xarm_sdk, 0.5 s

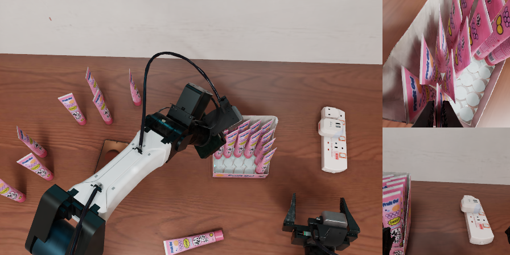R 242 -267 196, 99 -12 -6, -11 -98 15, 96. L 415 -61 150, 30 -57 -77, -88 -48 1, 6. Camera 75 -4 878, 44 2 -90, 4 -100 0
right.set_servo_cartesian([242.1, -267.4, 195.9, 112.6, -80.6, 60.7])
right.set_gripper_position(850)
left.set_servo_cartesian([415.2, -60.9, 149.6, 179.3, -39.8, -61.2])
left.set_gripper_position(50)

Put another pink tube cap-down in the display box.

right.set_servo_cartesian([242.1, -267.2, 195.9, 112.4, -80.7, 61.0])
left.set_servo_cartesian([416.0, -61.5, 150.1, 179.5, -40.0, -61.3])
left.set_gripper_position(150)
